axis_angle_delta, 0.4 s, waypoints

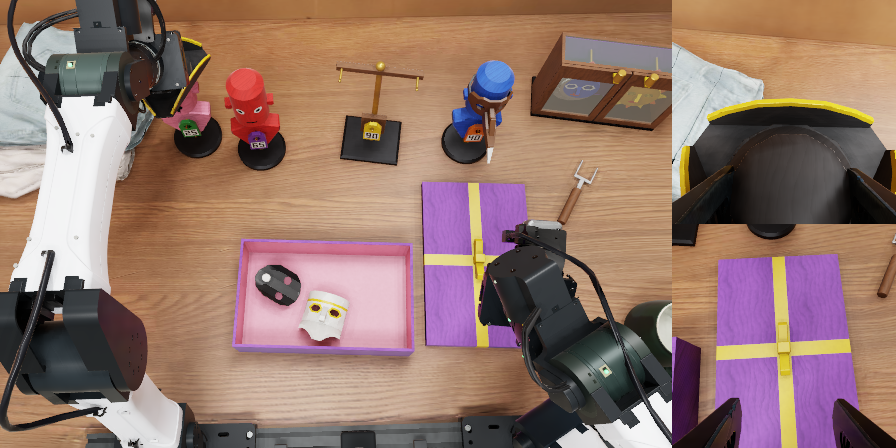R 210 -197 185, 61 -7 -79, -11 -99 0, 43. L 503 263 251, 66 5 -75, 9 -100 2, 52. Camera 34 33 899, 33 -1 -94, -2 -100 0

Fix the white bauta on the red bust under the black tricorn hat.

right position: -0.9 5.0 -0.5; rotation: 0.29 0.65 -0.70 8.2; gripper: 4.3
left position: -0.1 0.3 4.0; rotation: 0.00 -1.00 0.02 2.9; gripper: 1.1
